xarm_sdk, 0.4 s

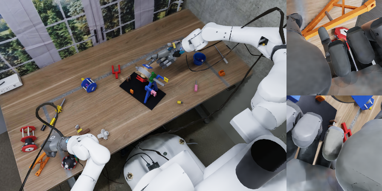R 560 -125 200, -2 95 -30, -25 29 92, 86, tips -72 -105 237, -71 -209 236, -24 -130 145, -1 -129 144, 15 -131 138. L 421 476 102, -14 27 -95, 64 76 13, 31, tips -56 148 222, -56 188 221, -26 152 124, -7 162 127, 13 158 114. Camera -15 290 1093, 42 -27 -87, -54 -84 0
right.set_servo_cartesian([559.8, -124.7, 200.0, 108.2, 13.8, -174.6])
right.set_gripper_position(772)
right.move_thumb(-72.0, -105.2, 236.8)
right.move_index(-71.5, -209.1, 236.2)
right.move_middle(-24.3, -130.2, 144.8)
right.move_ring(-1.3, -129.1, 144.3)
right.move_little(15.1, -131.5, 138.4)
left.set_servo_cartesian([420.8, 476.0, 102.5, 172.4, -16.1, 142.2])
left.set_gripper_position(284)
left.move_thumb(-56.3, 148.0, 221.7)
left.move_index(-56.3, 188.3, 221.3)
left.move_middle(-25.7, 152.1, 124.4)
left.move_ring(-7.4, 162.0, 127.1)
left.move_little(13.5, 157.7, 113.7)

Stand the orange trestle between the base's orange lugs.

right.set_servo_cartesian([559.9, -124.8, 200.0, 108.2, 13.8, -174.5])
right.set_gripper_position(791)
right.move_thumb(-71.9, -105.4, 236.9)
right.move_index(-71.4, -209.0, 236.2)
right.move_ring(-1.3, -129.1, 144.4)
left.set_servo_cartesian([414.7, 488.1, 92.3, 171.8, -16.1, 143.9])
left.set_gripper_position(307)
left.move_index(-56.2, 188.1, 221.3)
